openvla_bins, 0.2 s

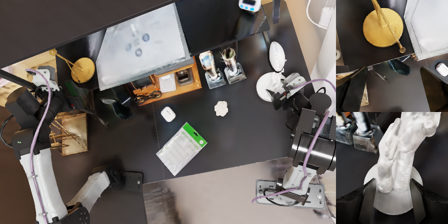R 373 -89 1016, -50 -70 51, 79 -61 -6, 55. L -310 -68 953, 22 -68 70, 95 0 -30, 87. Camera 1083, -31 -23 -92

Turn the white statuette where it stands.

128 128 128 128 128 129 100 128 128 128 128 128 128 255
